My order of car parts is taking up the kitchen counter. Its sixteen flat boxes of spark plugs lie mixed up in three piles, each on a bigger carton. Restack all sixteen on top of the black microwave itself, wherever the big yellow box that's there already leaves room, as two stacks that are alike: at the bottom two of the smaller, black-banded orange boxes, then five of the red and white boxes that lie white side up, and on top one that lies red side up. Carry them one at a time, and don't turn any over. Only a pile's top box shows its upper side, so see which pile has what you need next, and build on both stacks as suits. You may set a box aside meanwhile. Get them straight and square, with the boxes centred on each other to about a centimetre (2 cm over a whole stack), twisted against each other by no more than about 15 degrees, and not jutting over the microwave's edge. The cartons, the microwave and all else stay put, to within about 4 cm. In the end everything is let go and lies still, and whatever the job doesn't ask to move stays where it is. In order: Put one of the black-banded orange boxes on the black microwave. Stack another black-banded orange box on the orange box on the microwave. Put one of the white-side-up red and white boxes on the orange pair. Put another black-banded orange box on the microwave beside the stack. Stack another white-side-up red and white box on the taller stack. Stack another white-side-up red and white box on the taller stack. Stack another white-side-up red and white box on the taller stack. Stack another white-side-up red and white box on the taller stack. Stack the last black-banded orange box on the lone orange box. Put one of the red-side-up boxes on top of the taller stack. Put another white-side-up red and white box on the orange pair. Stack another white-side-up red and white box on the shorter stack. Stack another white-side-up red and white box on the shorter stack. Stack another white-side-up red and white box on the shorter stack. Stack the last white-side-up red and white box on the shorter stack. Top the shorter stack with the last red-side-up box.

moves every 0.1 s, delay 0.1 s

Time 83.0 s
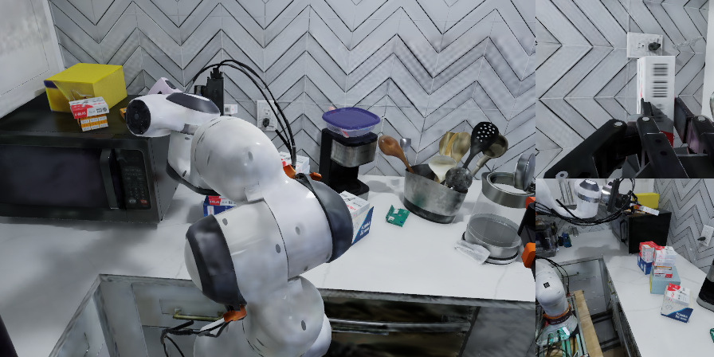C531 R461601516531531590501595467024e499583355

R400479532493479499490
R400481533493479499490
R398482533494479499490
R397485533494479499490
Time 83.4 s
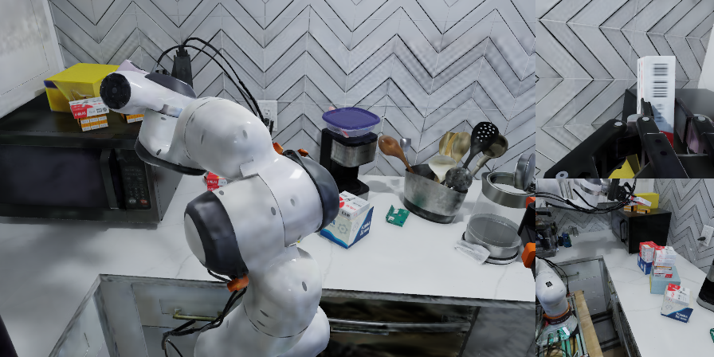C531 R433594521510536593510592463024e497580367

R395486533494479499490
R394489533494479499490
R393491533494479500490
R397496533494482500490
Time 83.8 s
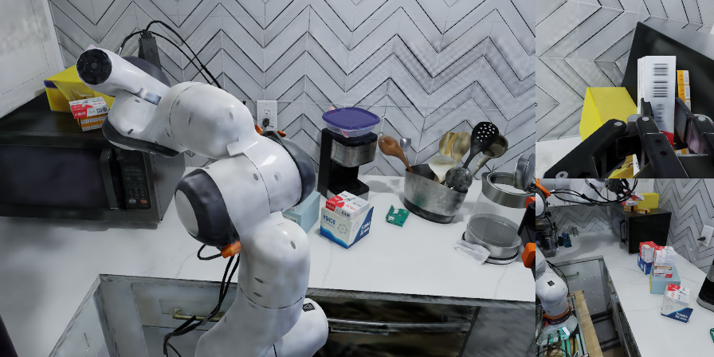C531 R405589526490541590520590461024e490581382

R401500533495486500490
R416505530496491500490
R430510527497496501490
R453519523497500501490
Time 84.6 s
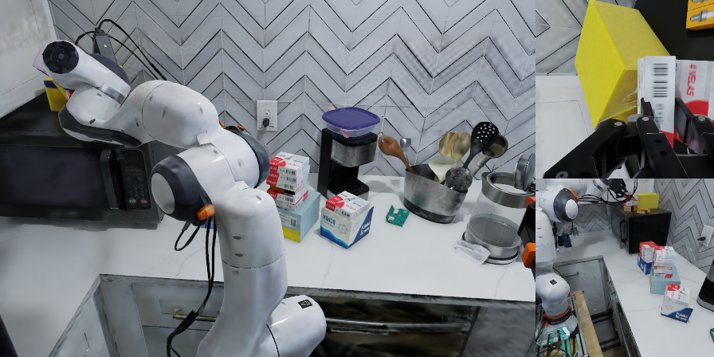C531 R371593534475546585528588461024e475588404

R496502507499503502490
R497503507499503502490
R496505507499503501490
R497506507499503501490
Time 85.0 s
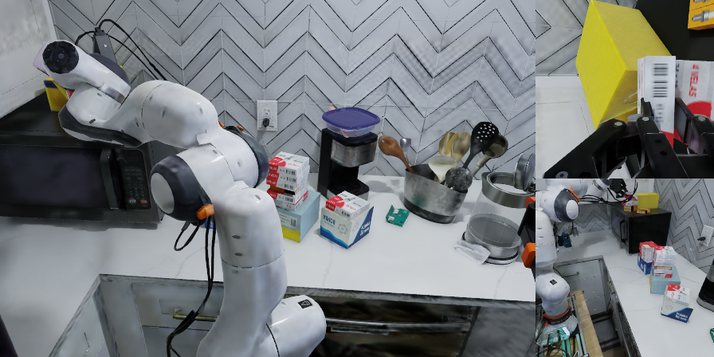C531 R371593535475545585527588461024e475589405

R497504505
R497502503
hold
hold
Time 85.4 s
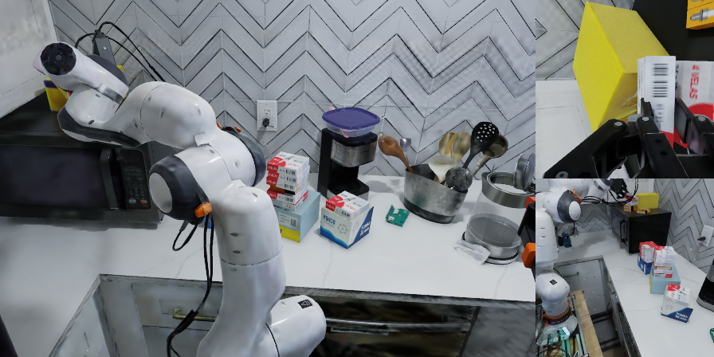C531 R370595537476546586526588460024e473590407

R501499499
R501499499
R501500499
R501501499
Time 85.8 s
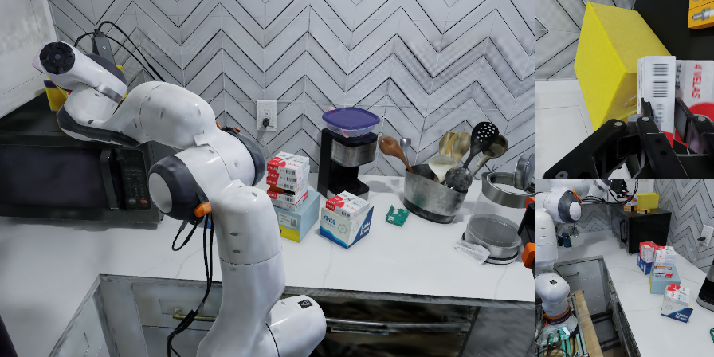C531 R370594537476546586525588460024e473590407

R501503500500501500490
R500505501500502500490
R500506500
R499507500
R500505497500500500540
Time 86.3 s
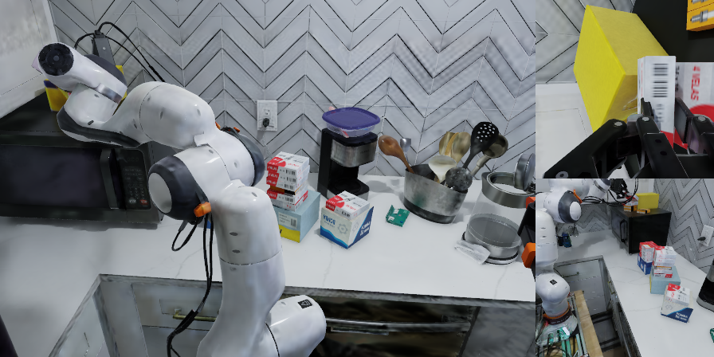C531 R370595537478546586525588460024e473590407

R502504495500500500540
R506503489500500500540
R509503484500500500540
R515505481500500500534
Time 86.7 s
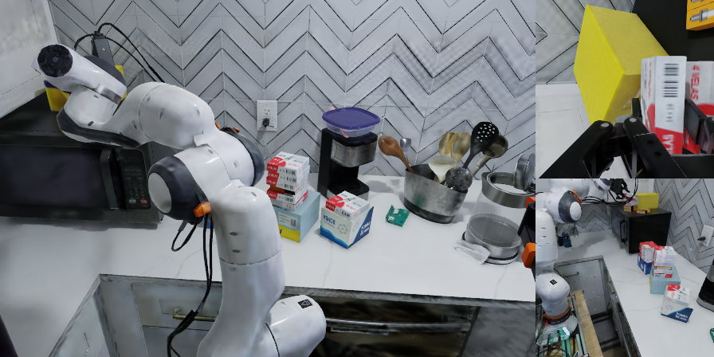C531 R370595537478545586524588460045e473590407

R521507479500500499525
R518507484500499499516
R515508491500499500507
R507509503
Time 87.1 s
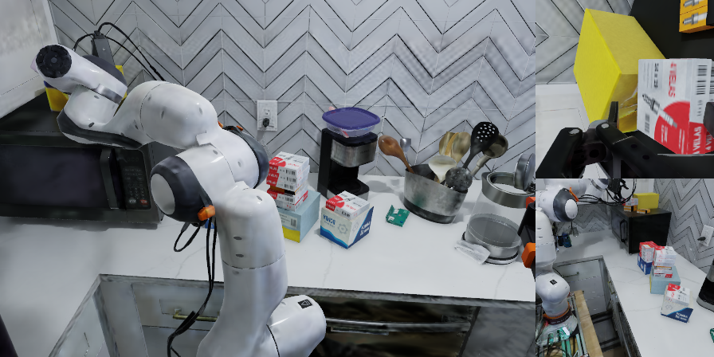C531 R372594533479545587525588460075e475588404

R500510513
R496510517
R492509519
R493507516
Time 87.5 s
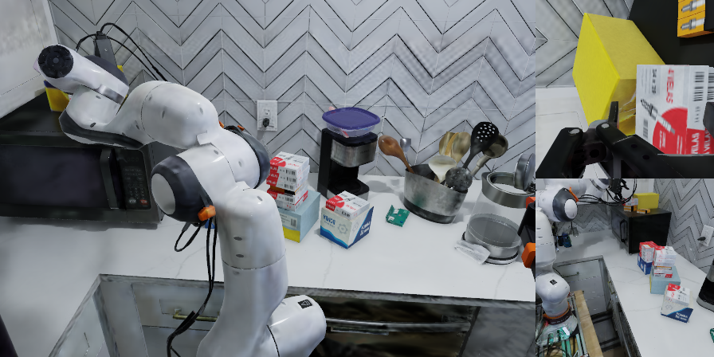C531 R373595535480545587524588460075e475588404

R494506512
R496504508
R497503506
R498503505
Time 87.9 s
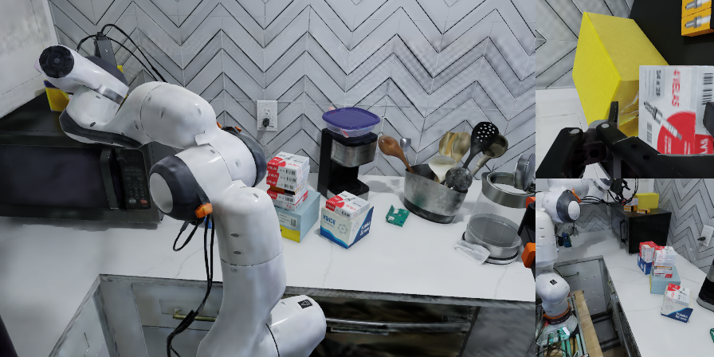C531 R372596537479545587523588459075e474589406

R498504504
R498504504
R499504503
R499504503
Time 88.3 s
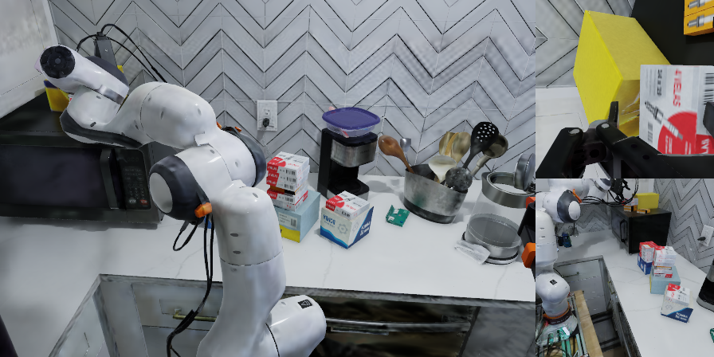C531 R371596538479545587524588460075e474590407

R500503501
R500502500
hold
hold
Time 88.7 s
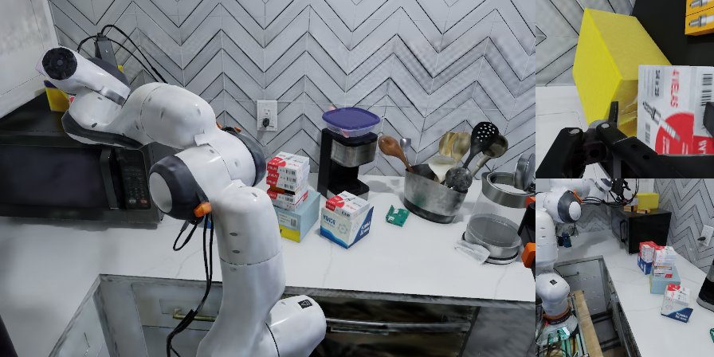C531 R371596538478545587525588461075e474590407

hold
R505499492
R508497485
R517489470499500500513
R526481456499500499513
R545488458498505499511
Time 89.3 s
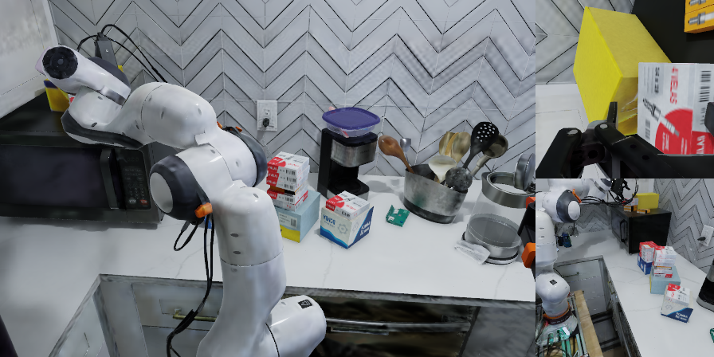C531 R372595536477545586524589460081e475589405

R560500464496510499500
R582517470493517498500
R597528474491522499500
R606532474490525500500
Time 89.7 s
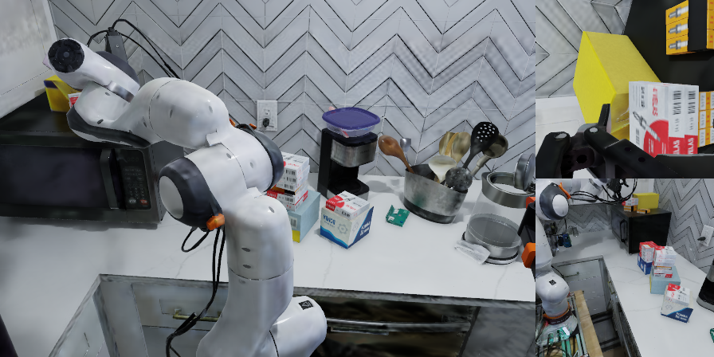C531 R385593530483547586522587456088e482584395

R610533472490526500500
R611532470491527500500
R610532468491527500500
R609532468491527501500
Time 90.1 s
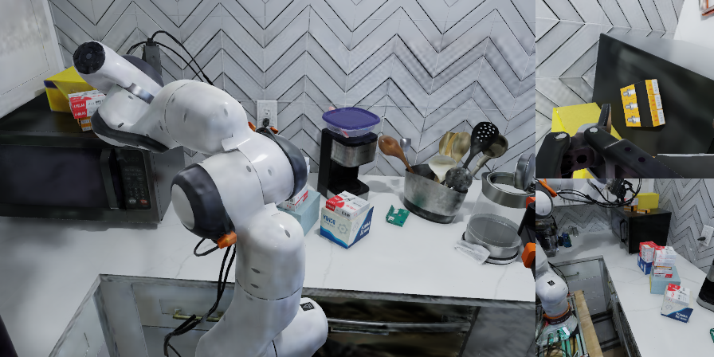C531 R414600527503555583511583445088e489581383

R608532468491527501500
R607531469491527501500
R606530469491527501500
R604530470492527501500
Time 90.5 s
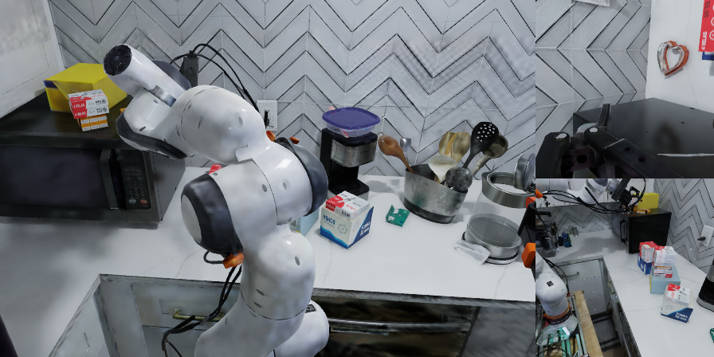C531 R445609522523563574496577436088e495580374

R603529470492526501500
R602529470492526500500
R601529470492527500500
R596527470493524500500
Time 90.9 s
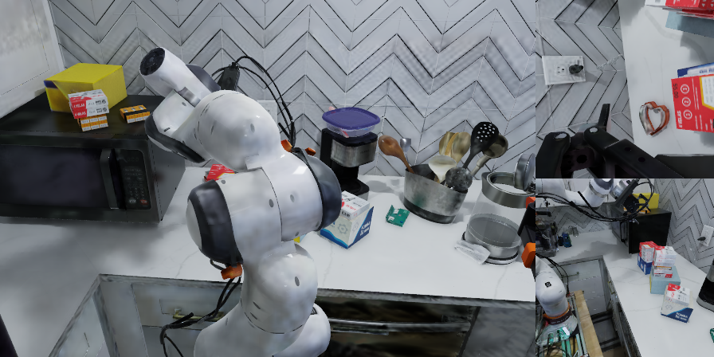C531 R471615518537568563483572433088e498580368

R590526472494521501500
R574522474496515501500
R561518475498510501500
R537511478499505500500
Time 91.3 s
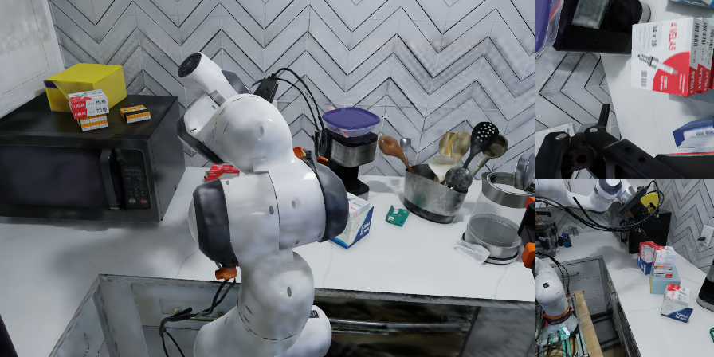C531 R500624514549572549468567433088e499580366

R519505483
R508502486
R504501489
R504501490
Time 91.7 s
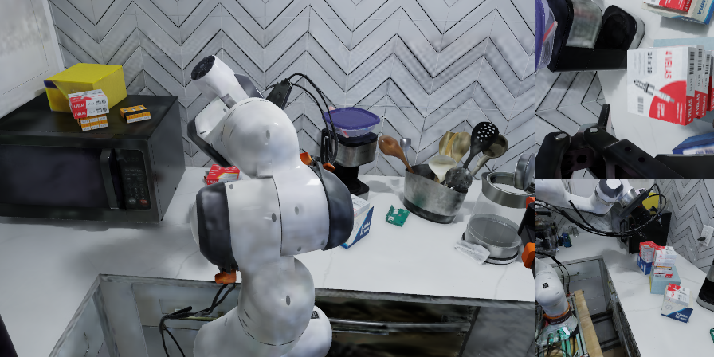C531 R507625512549573547465566433088e500581363

R504501491
R504500492
R503500494
R503499496
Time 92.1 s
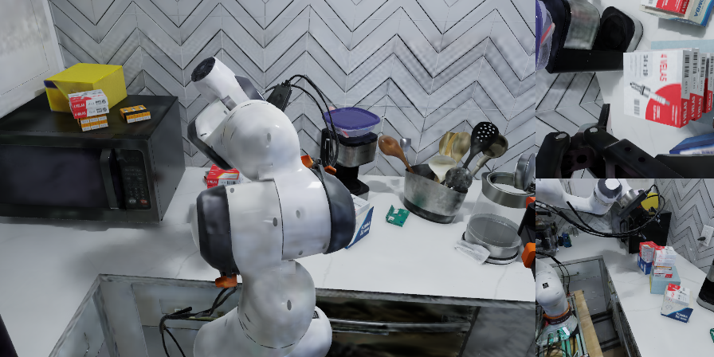C531 R507626510549573547466566433088e501581362

R502499499
hold
hold
R500500502
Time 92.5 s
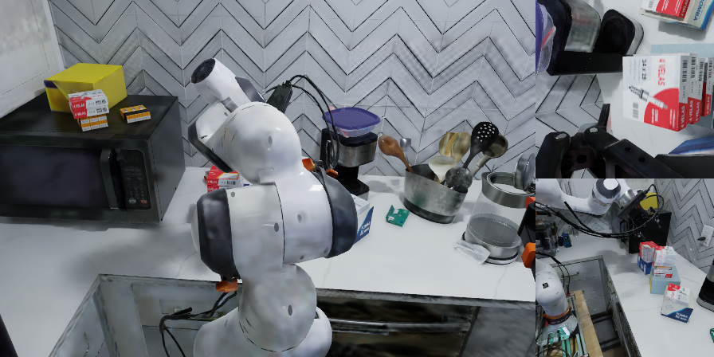C531 R508625509550573547466566433088e501581360

R500500502
R499500502
R499501502
R499501502
R500501502
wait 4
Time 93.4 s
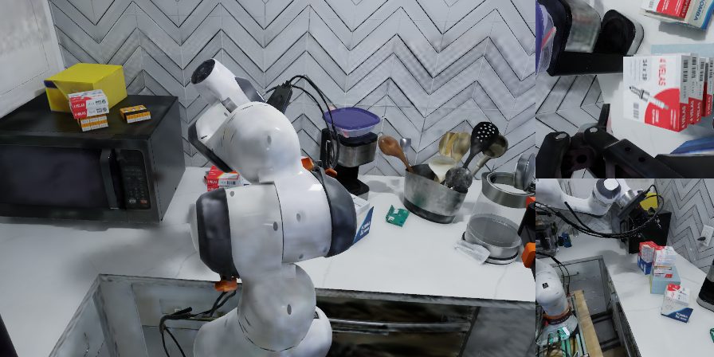C531 R508626509550573547466567434088e501581361

hold
hold
R515503530496500502460
R530508559492500504460
R539516578487499506460
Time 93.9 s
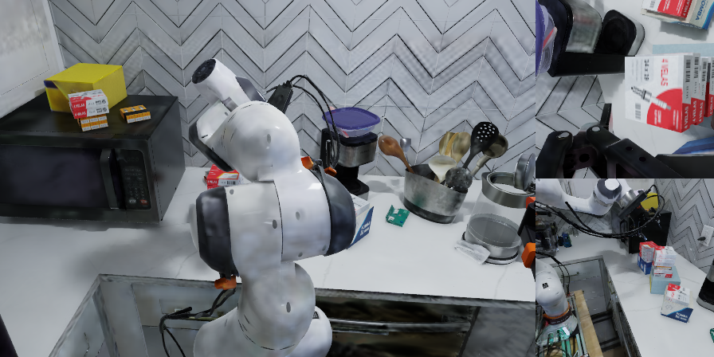C531 R509626511550573547465566434081e500581364

R541523587484499507460
R534529582485498506460
R526530574487498505467
R516533556491498503476
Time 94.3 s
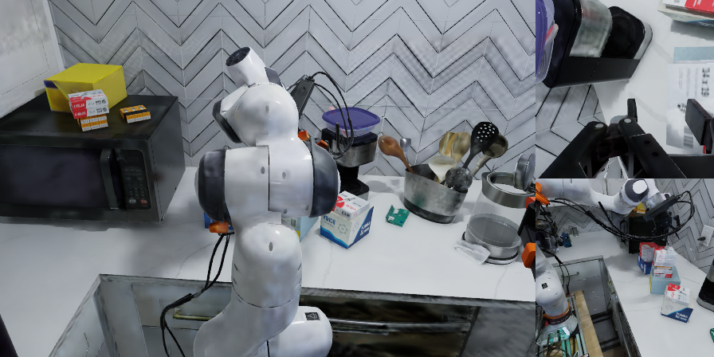C531 R522633532546581537461555427043e498581386

R510534542495498502486
R502528523497497502495
R497521508498497502500
R492509493499498502500
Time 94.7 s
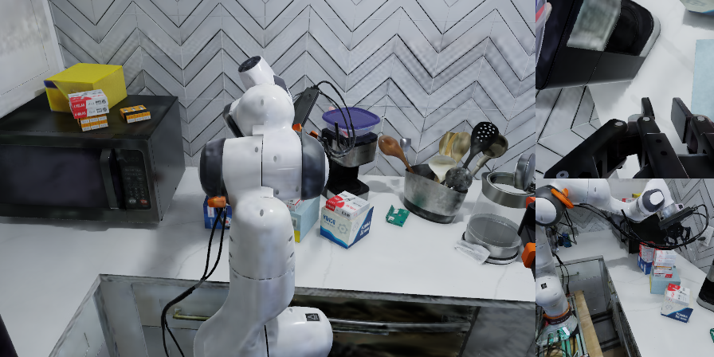C531 R526645544545583532461551424023e497584402

R488502482
R483499472
R479497464
R478496461
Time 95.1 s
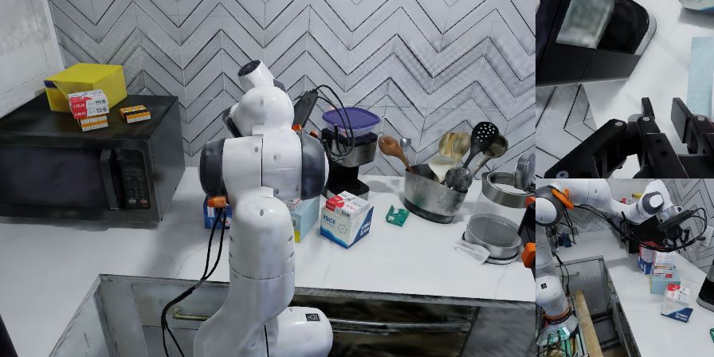C531 R525647542545584532461550423023e497584401

R480495460
R485496467
R489497473
R492483479503499498506
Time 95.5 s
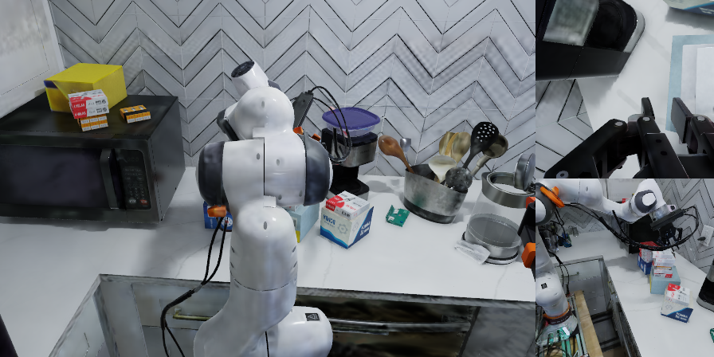C531 R521645536544583533461551423023e497582394

R493469482507500496506
R482464463515500492519
R471464442522499490514
R462477423526499488524
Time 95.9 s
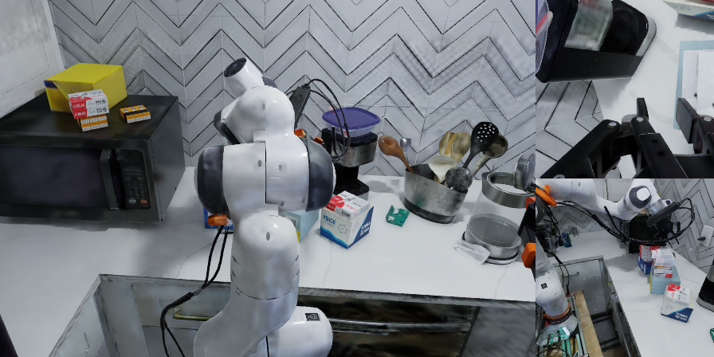C531 R520637533550577541464561429036e498581386

R459488411527498489515
R467508416527498489514
R478524427527498488508
R490538446524499489500
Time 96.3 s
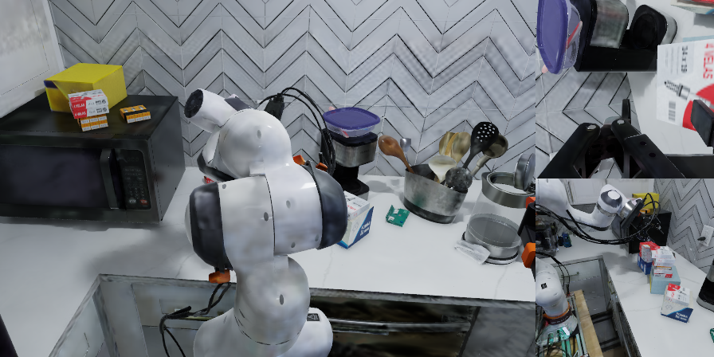C531 R507631515558555560475582449057e498581362

R497546461522500490500
R505543480518500492500
R509537495515500494500
R513522509512500496500
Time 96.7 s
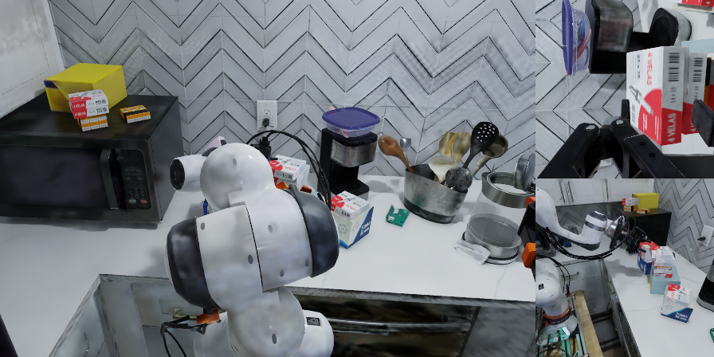C531 R505643505563533570486594469057e494584352

R514511518509500497500
R513503520505500499492
R511498520503500500492
R506495516502500500460
